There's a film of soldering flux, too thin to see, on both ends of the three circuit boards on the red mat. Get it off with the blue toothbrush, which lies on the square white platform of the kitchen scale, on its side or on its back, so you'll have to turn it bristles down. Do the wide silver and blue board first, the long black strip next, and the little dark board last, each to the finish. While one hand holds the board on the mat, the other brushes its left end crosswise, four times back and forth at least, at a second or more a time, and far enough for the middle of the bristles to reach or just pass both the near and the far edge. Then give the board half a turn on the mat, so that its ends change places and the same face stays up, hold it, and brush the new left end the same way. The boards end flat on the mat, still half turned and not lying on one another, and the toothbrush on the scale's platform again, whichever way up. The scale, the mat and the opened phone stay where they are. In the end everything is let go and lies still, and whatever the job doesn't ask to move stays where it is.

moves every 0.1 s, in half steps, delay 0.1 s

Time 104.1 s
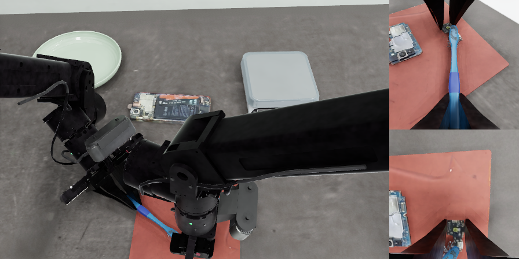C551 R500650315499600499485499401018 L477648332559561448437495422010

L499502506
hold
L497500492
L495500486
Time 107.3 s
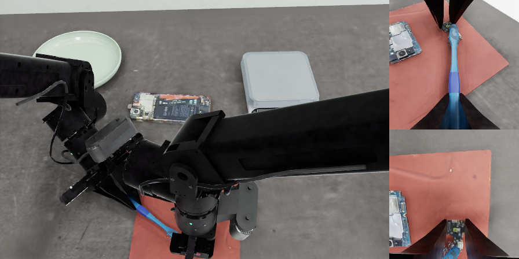C551 R500650315499600499485499401018 L477648332559563449438495422010

L501502506
hold
L497502488
L496502482
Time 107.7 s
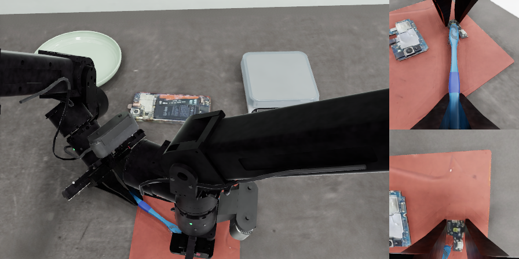C551 R500650315499600499485499401018 L477648333558563449438494422010

L494502481
L497502492
L497502492
L497502488
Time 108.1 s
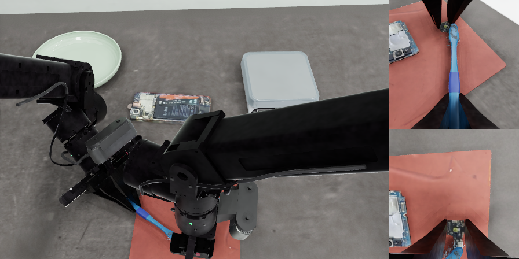C551 R500650315499600499485499401018 L477648330558563448438493422010

L495502486
L495502488
L497500494
hold
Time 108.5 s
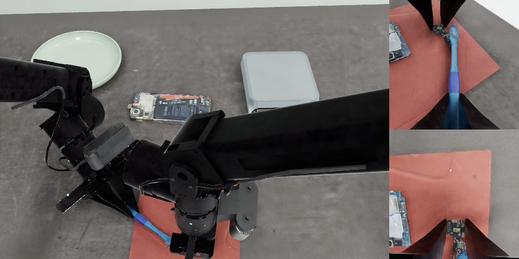C551 R500650315499600499485499401018 L476648328558563448438493422010

hold
hold
hold
hold
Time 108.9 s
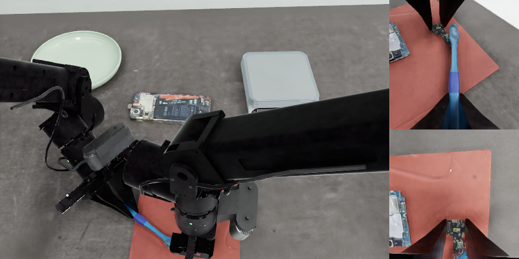C551 R500650315499600499485499401018 L476648328558563448438493422010

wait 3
L496494502
L490486501
R498494500 L473478506
R494484501 L461472509
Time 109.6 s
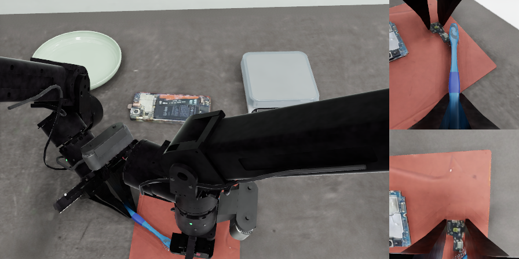C551 R500650315500600499485499401018 L475647328557564448437493422010

R480480504 L453476510
R469480505 L451480508
R467490505498482498500 L463486507
R470494503498466498500 L476490502
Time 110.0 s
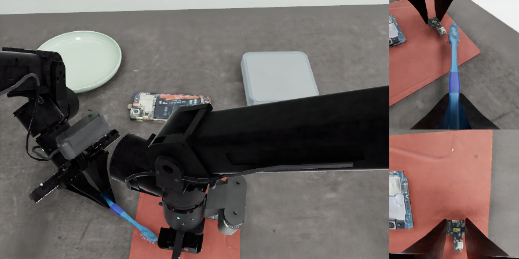C551 R495648316499600499486499401018 L466643330557565449438494422010

R484496501500426498500 L488494499
R496496498500394498500 L494496497498498498491
R502496498500376498500 L498498498
R502496500500370498500 L500498496500496496491
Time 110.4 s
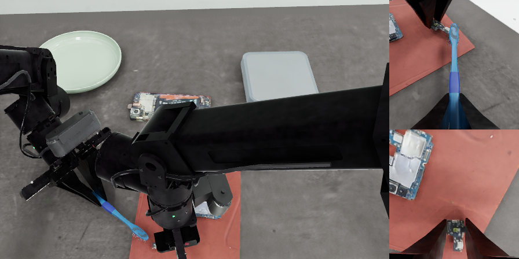C551 R492648316500600499533499406018 L464643330557565449437494422010

R500494500500368498500 L500496498502496496491
R500494502500368500500 L502494500502496496491
R500496502500368500500 L504494500501494494491
R502496502500370500500 L504496500501494494491
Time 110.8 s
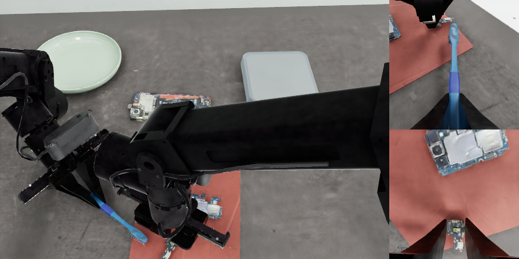C551 R492648316501600499591498460018 L463643329557565450438495422010

R500496502502370500500 L504496500501494494491
R500494502502370500500 L504494500501494494491
R498494504502368500500 L502496498500494496491
R498494504502368500500 L502496498500494496491
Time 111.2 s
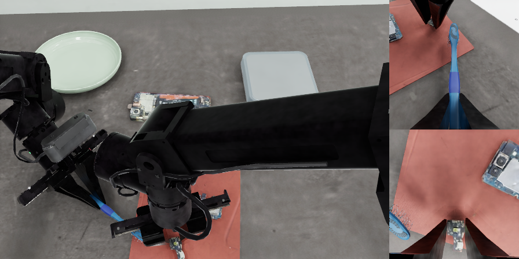C551 R493648316502600499592499538018 L463643329559565452440497420010

R498494504502368502500 L502496500502494496491
R498496504502368502500 L502496500502494496491
R496500504502398502500 L502496500500494496491
R496506504502428502500 L502496498500494496491
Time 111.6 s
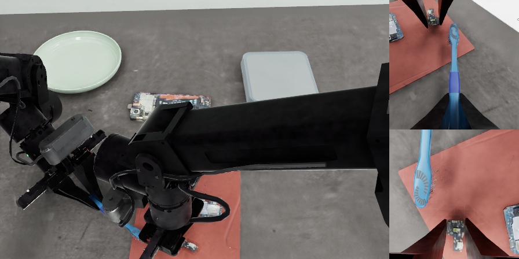C551 R493648317503600499538500593018 L463643329561565454441498419010

R496508504502462502500 L500498498502496496491
R494508503502484502500 L500498498
R492502503502494504516 L500498498502496496491
R492500503502498504516 L500498498502496496491
